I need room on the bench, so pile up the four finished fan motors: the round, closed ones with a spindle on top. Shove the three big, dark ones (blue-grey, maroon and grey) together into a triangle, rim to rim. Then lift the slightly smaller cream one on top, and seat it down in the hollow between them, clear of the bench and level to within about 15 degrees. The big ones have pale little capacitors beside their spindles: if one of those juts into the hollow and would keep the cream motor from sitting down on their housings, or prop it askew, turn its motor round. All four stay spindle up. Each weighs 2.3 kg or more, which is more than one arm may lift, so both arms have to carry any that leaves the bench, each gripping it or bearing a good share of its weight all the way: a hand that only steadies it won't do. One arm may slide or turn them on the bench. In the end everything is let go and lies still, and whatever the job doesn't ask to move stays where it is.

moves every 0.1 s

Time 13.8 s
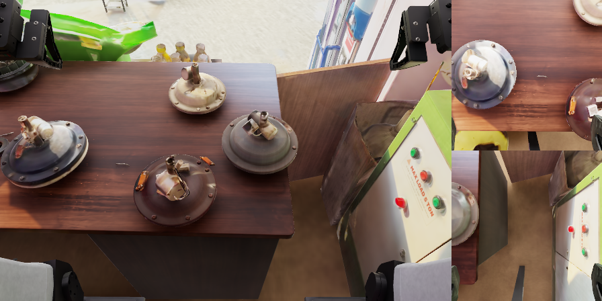C551 R571563342498589545600502501098 L429563342501589545600498501098

R480513508503510498487 L487516506498508501486
R460526516506521497487 L475533512496515501486
R448533518508532497480 L467545517495523502479
R453532516511542496486 L467549519495528501485
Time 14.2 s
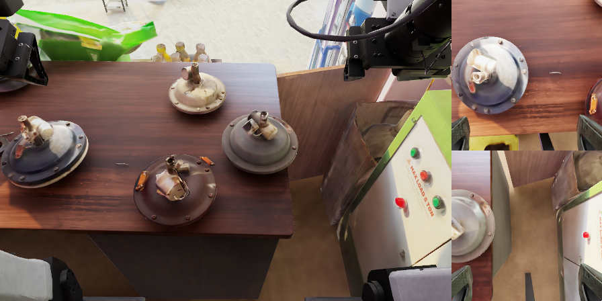C551 R554574347505588548600498494076 L419575346504592539600499492075

R459530518513548495481 L469546519497531501478
R461530522515550494487 L469545519498532501485
R461532526517550494481 L469545519498533501479
R459529529520549494487 L468545519498532501485
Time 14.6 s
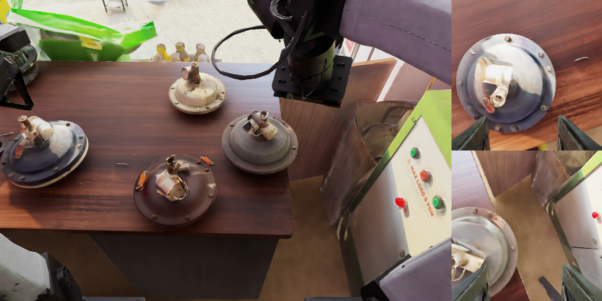C551 R536590352533584543590487457051 L408592351514595528594496466047

R455521531524547495480 L480528514501524501493
R450516534527545497486 L490507510504516502500
R466504527526533500493 L497491508507509502500
R484494519523521503500 L498489508507505501500
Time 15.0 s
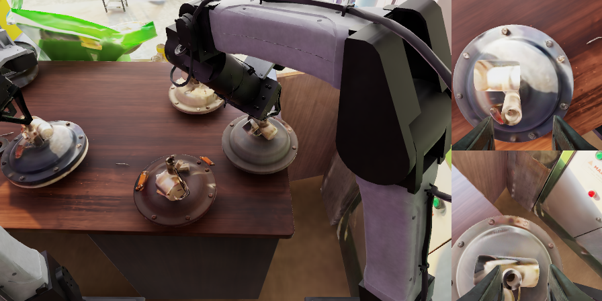C551 R522600359555575537567486427034 L405599352518596523588495452043

R498484511517512504500 L498489508506503500500
R499481510513507503500 L498489508506502500500
R499485508509504502500 L497490506505501500500
R499486507508502501500 L498494503503501500500
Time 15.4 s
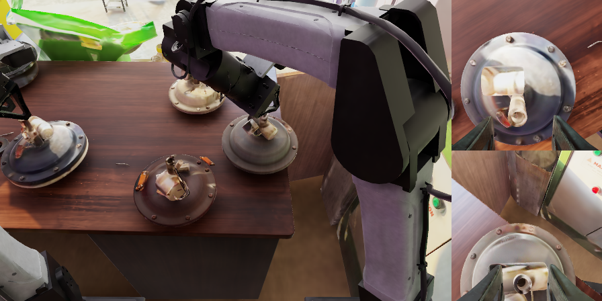C551 R521598361556573540561496421034 L404597353518595526586497450043

R499490505505501500500 L499496502
R500494503503500500500 L500498501
R499496502
hold
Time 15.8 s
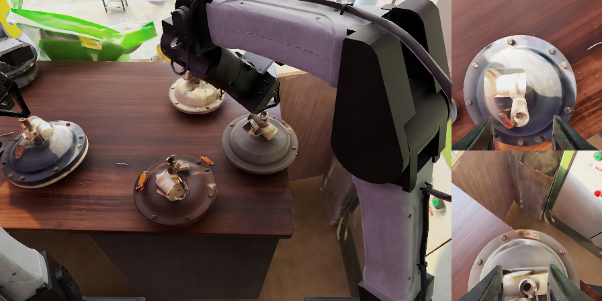C551 R521596362557571542561498421034 L404597354518594527586498449043

hold
hold
R497510500 L499509500
R495520499 L498519499
R497529498 L500529496
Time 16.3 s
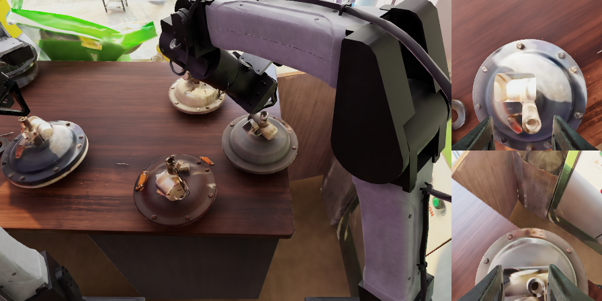C551 R520598363555571544561501421034 L403599356516594530586501449043

R501536494497500497500 L503535491496499498500
R503532494496500497500 L504529492497500498500
R504527494496500497500 L505523491497500498500
R503521495496500497500 L504515492497500498500
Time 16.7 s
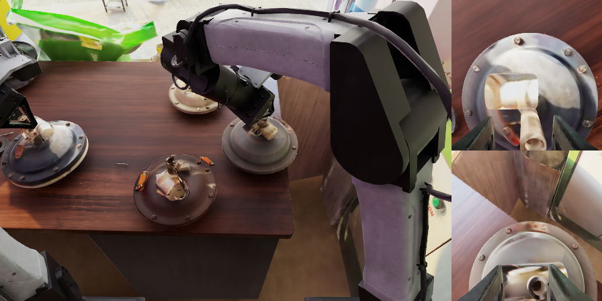C551 R520604363555571544561502421034 L403606355517594530586501450043

R503517495496500497500 L505511492497500498500
R503515495496500497500 L504508493497500498500
R503515495496500497500 L504508493497500498500
R503516495496500497500 L504508493497500498500
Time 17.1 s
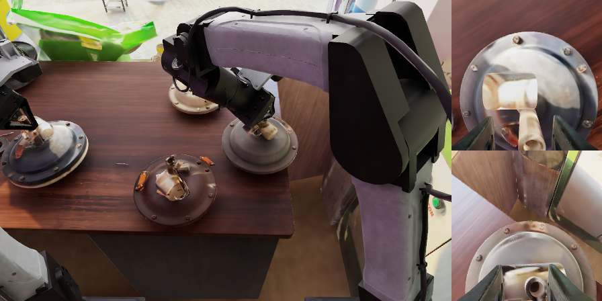C551 R520605362556571543561500421034 L403606355517594529586500450043

R502513496497500498500 L504508493497500498500
R501508497 L504507494
R500503498 L503504496
L501502498
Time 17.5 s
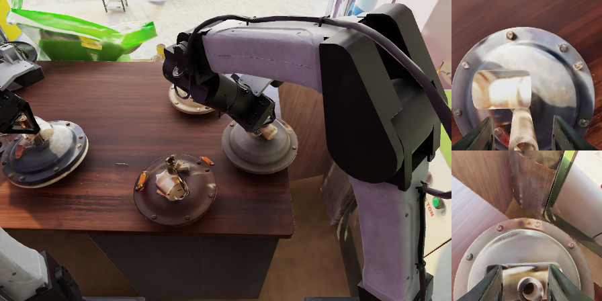C551 R521607361557571542561498421034 L403608354518594528586498450043

hold
hold
hold
R499500500500500500466 L501501499500500500460
R499500500500500500466 L501501499500500500460
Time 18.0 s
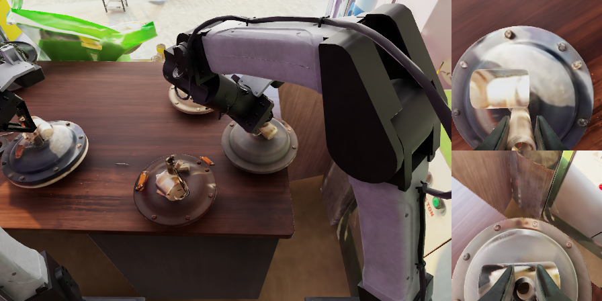C551 R521607361557571541561497421016 L403608354518594527586498449017

R498500501500500501484 L500500500500500500481
R498500501500500501484 L501500499500500500485
R498500501500500501484 L501500500500499500485
R498500501 L501500500500499500485
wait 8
R493500504501493501490 L509500508503500497490
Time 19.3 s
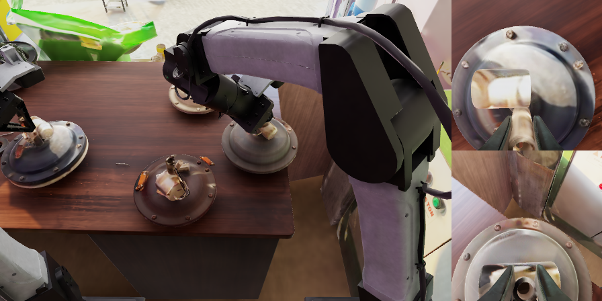C551 R521607361557571542561497421017 L403608354518594528586499449016

R487498507503486501490 L517498517507501495490
R482497509504480501490 L523497524510501492490
R478496508503477500490 L530495531513503490490
R478495502500474500490 L534494534512505489490
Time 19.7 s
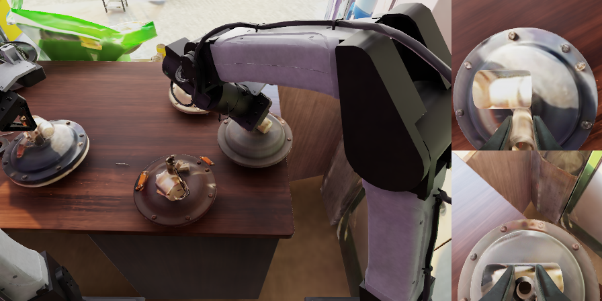C551 R518607366549568555572504431016 L404608355515594532588502453015

R477493496497471501490 L537492535511507489490
R478492492495469501490 L540491535509508489490
R477490490495467502490 L542490534509508489490
R476489489495465502490 L542488534509509489490
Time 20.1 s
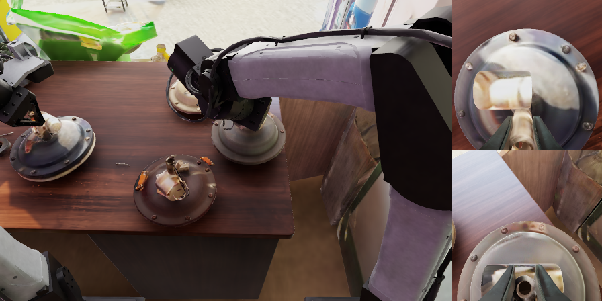C551 R514608367534567566586505450016 L406608358514593533589502454015

R476489488496464502490 L548486540510510489490
R478489488496467502490 L547485537509509489490
R480488488496471502490 L546483537510510487490
R482487488497475502490 L545482535509510488490
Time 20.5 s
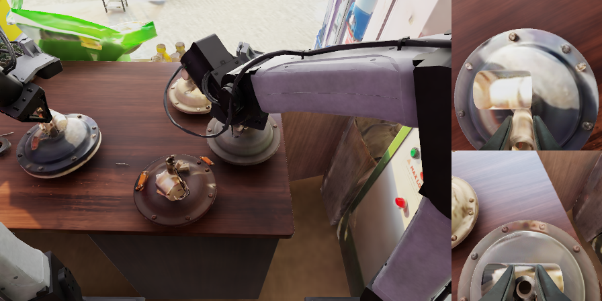C551 R511608367518568571596505471016 L410608360513594532589503455015

R482486488498475502490 L543482533510510487490
R481485488499475502490 L538482531511510488490
R481485488500476502490 L534483530511509488490
R482485488500476502490 L534484529511509488490
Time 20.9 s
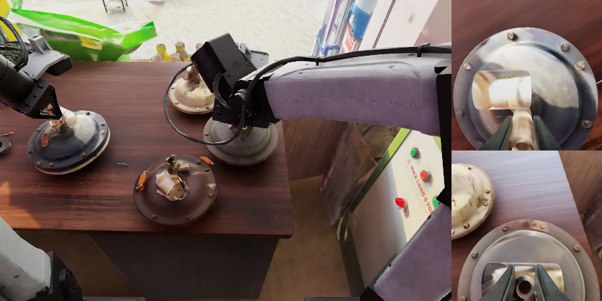C551 R509608367506568573599505486016 L414608362514594531589502454015

R482484488501476502490 L536483531511509489490
R482482488501476503490 L538481531510509488490
R482482488502476503490 L539481531510510488490
R483482488502476503490 L538482530510510488490
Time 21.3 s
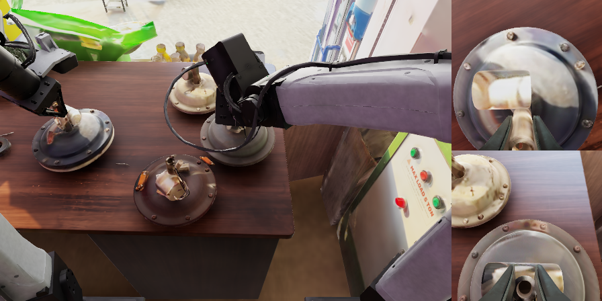C551 R507608367495568573600505502016 L416608364514594531589501455015

R483482488503476503490 L538481529511510488490
R482481487504472503490 L541479531511509488490
R481480487505469502490 L544479532510510488490
R481479487506466502490 L547478533510510488490
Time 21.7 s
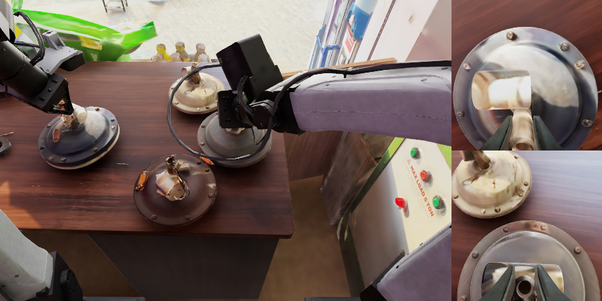C551 R505608366481567572598505521015 L419608366514594530589501455015

R481477486506464502490 L548478533510510487490
R481476485507463502490 L549479532511510487490
R482475485508462501490 L548480531511509487490
R483475484509462501490 L554477535512510487490
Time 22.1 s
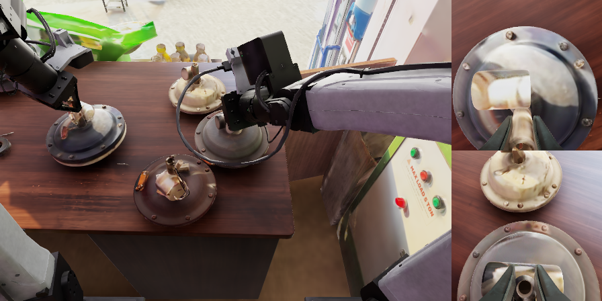C551 R503608366462567564588505547015 L423608368514594530589501455015

R484474483509462501490 L556477533510509487490
R485474483510463501490 L557477531510511486490
R486474484511463502490 L554475527509510486490
R487473485511464502490 L551476525509509486490
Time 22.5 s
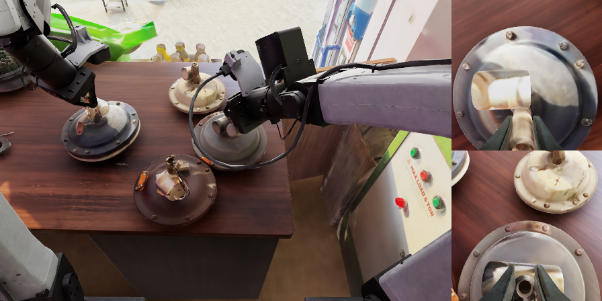C551 R501607363445566552572504570015 L430608371514594529589501453015

R487473487511464502490 L550475524509509486490
R487471490511464502490 L551473523509509486490
R487471491512464503490 L553474523509509486490
R487470491514464504490 L554474521509509485490
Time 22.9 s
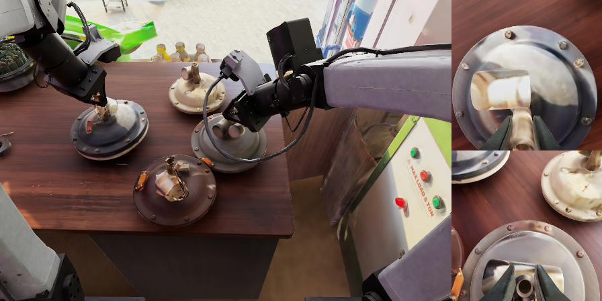C551 R500607362435566536552504585015 L435608372514595528589500454015

R487470491514464505490 L555474519508510485490
R487468492514464506490 L555475516508510485490
R487468492515464507490 L554475515508509485490
R488469492516464508490 L554475513508509485490
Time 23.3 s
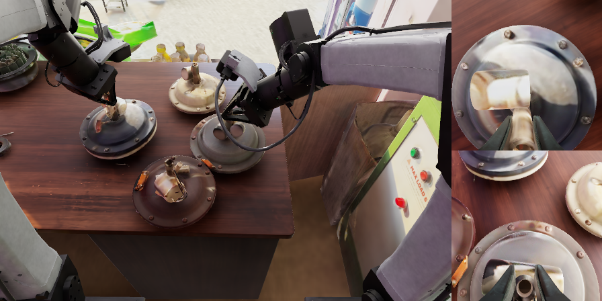C551 R499607361428567519528504596015 L439608372514595528589500454015

R488469493516465509490 L562472513508510485490
R488468494516465510490 L562472508506509485490
R488468496516466511490 L563473504506510485490
R488468496516467512490 L557472502506510485490
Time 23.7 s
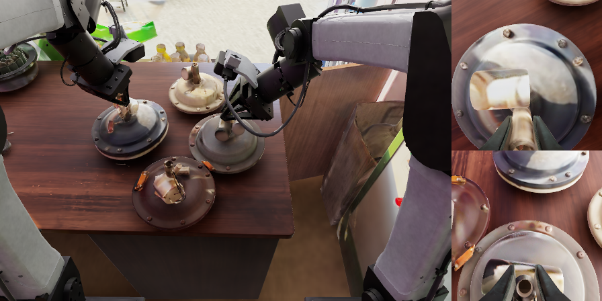C551 R499607360426567500503504600015 L447608372514595526588499453016

R487467497516468513490 L551474500506508485490
R486467499513472513490 L548472498506507486490
R485467503511476513490 L548471495506507486490
R480466504509484513490 L549471492506508486490
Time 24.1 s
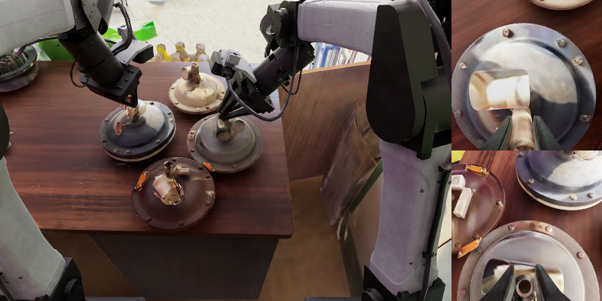C551 R497607360428567483481505598015 L451608370514596526589499455016

R475465504509490513490 L548471490505509486490
R476465503508494513490 L544471492505509486490
R474464501508494514490 L542470493506509486490
R473464500507494515490 L541472494506509485490
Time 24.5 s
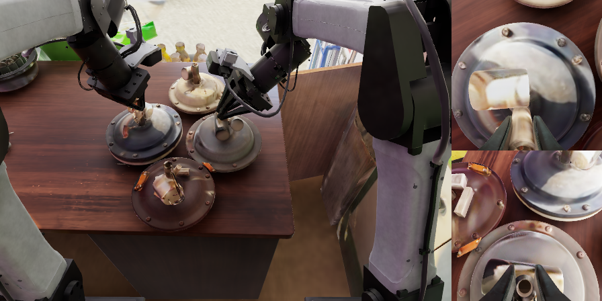C551 R497607361429568481479505598015 L455608368514596525589499454016

R472463499507493515490 L542470493505509485490
R470461498507493516490 L542470493505510484490
R469462496507493517490 L542470494505510484490
R469462495506493517490 L543470494506510483490
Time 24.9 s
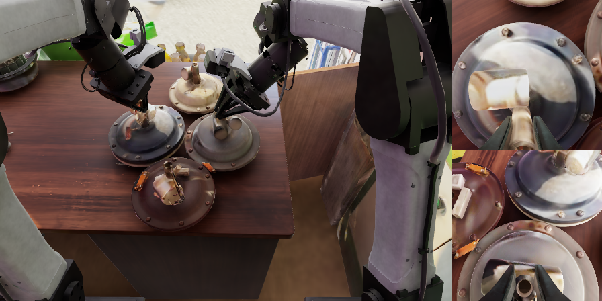C551 R496607361429568481479505598015 L457608367514596524588499453016

R468461494506492518490 L544471493506510483490
R469461494506492518490 L543471493505510483490
R469460494506492518490 L543471493505511483490
R469459494506492518490 L543471494505511483490
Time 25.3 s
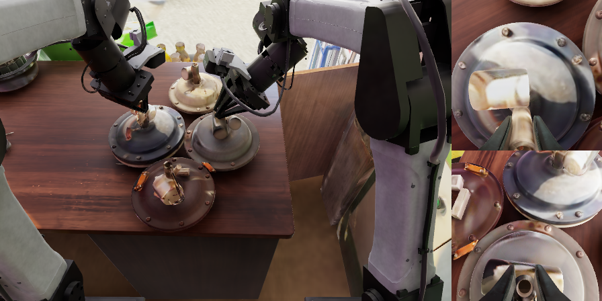C551 R496607361429568482479505598015 L457608367514596525589499454016

R469458494506492518490 L543470494505511483490
R500500500500500500490 L500500500500500500490
L500500500
R498499499 L502499499
R498498499 L502500498
R498498499 L502499498
R497498499 L502499498
R497498499 L502499498
R497498499 L502499499
R497498499 L502499499
R497498499 L502499499
R497498499 L502499499
R497498499 L502499500
R497498499 L503499494
R497498499 L504498490501501498490
R497498499 L505496487501501497490
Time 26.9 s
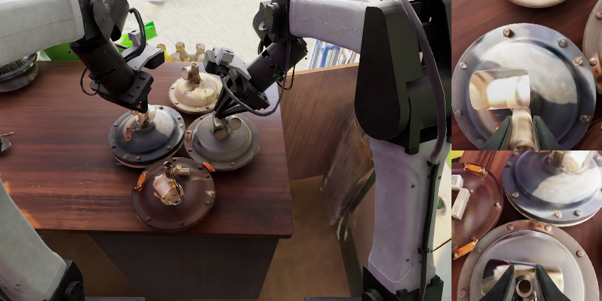C551 R496607361429568482480505598015 L457608366514595527589500455015

R497498499 L505495486500502497490
R497498499 L506494485498502497490
R497498499 L506492485497502497490
R497498499 L507492483497502497490
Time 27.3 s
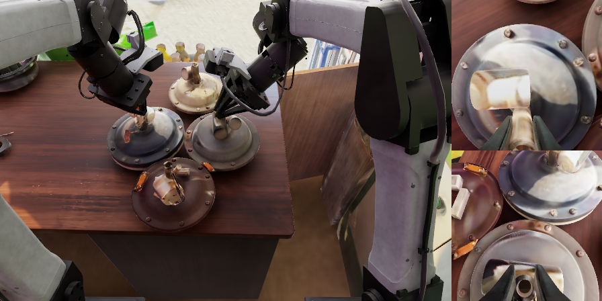C551 R496607361429568482480505598015 L456608365514595528589500455015

R497498499 L506491480496502497490
R497498499 L507492481496502497490
R497498499 L508492483496502496490
R497498499 L509490486497503496490
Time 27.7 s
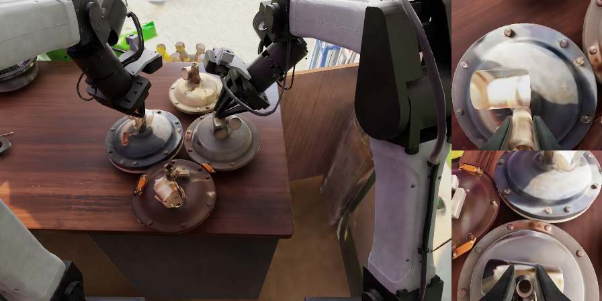C551 R496607361430568482480505598015 L456608363513596527589500455015

R497498499 L509489487497503496490
R497498499 L509489487497502496490
R497498499 L500500500500500500490
R497498499
R497498499
R497498499
R497498499
R497498499
R497498499
R497498499
R497498499
R497498499
R497498499
R497498499
R490498492502493505490
R485497487503489508490
R484495486504488509490
R480494483504485511490
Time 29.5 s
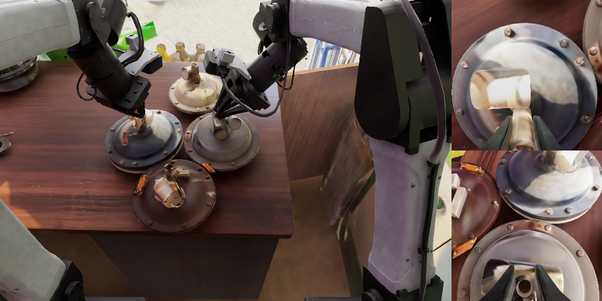C551 R496607361429568481477504597015 L456608363513596527589501455015

R477492481504484512490
R475491480504483513490
R474490478504483514490
R473488478503484514490
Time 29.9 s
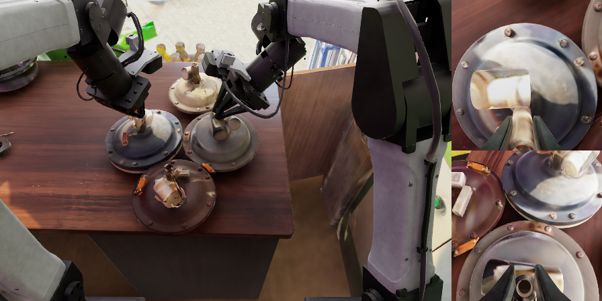C551 R495607360429568479472501596015 L456608363513596527589501455015

R472487477501482513490
R470486475499481512490
R468484474498480512490
R469484474499483512490
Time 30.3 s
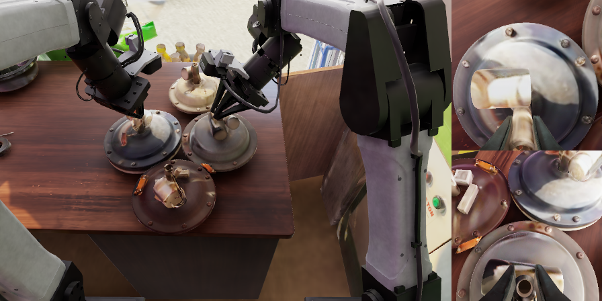C551 R494607360432568473465502594015 L455608363512596527589502455015

R470482475499486513490 L502500500
R471481475499488513490 L503500500
R471479475499489513490 L503500501
R500500500500500500490 L503500501
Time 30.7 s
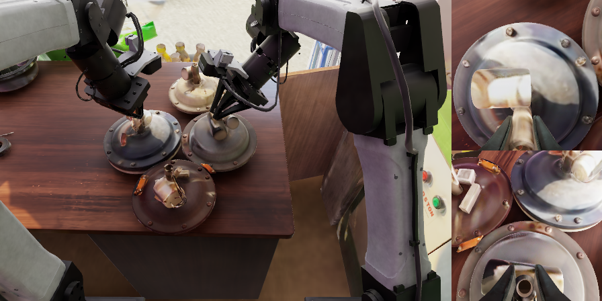C551 R494607360432568471463502593015 L455608363511596526589502455015

L503500501
R498499497 L503500501
R498499496 L503500501
R498499496 L503500501
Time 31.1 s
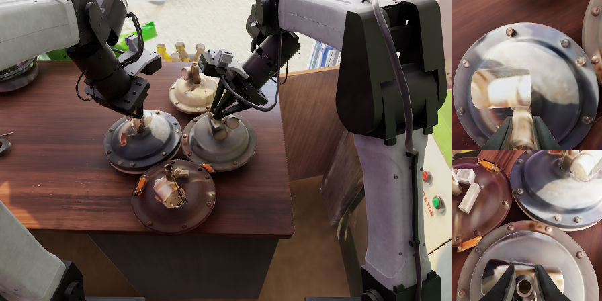C551 R494607360432568472464503593015 L455608363511596526589502455015

R498499496 L503500501
R498499496 L503500500
R498499496 L503500500
R498499496 L503500501
R498499496 L503500501
R498499496 L503500500
R498499496 L503500500
R498499496 L503500501
R498499496499499501523 L503500500500500498524
R498499496499499501523 L503500500500500498524
R498498495499499501518 L501500501500500500518
R499498497 L493500504502500505500
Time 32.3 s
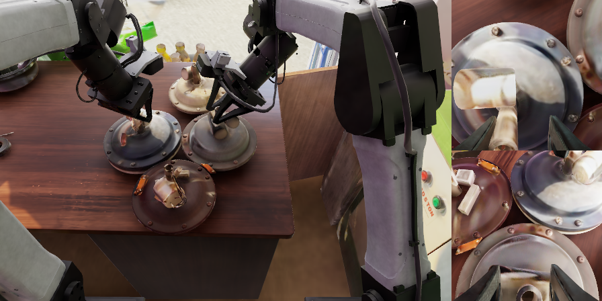C551 R493607360433568471462502593037 L457608361517596524589495455038

R501498499 L493500504502500505500
R502498499 L493500504502500505500
R502472499 L493473504502500505500
R502445499 L493445504502500505500
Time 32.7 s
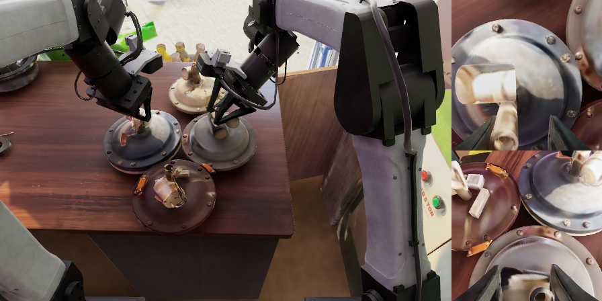C551 R494604358434568468462507592037 L457605360516596521590495456038

R512443525504512502500 L508450530510511497500
R524457545506523503500 L524471555517521490500
R537473553502532502505 L533498563516530486500
R544470556500538501505 L534508562515533486500
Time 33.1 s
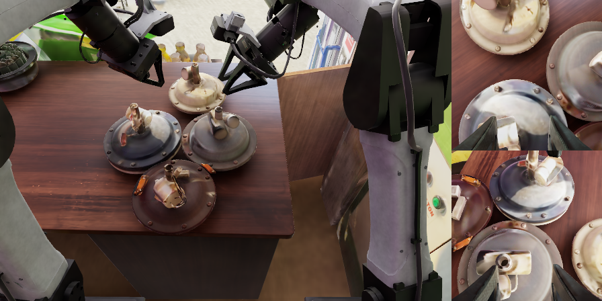C551 R500595371427567485481501598041 L466596376534589530578491438038

R543464552499539502505 L536503563518535484500
R542462548498539502500 L535497564520536483500
R543466547496540502500 L534496565521536482500
R545470548495541501500 L532498565522535481500
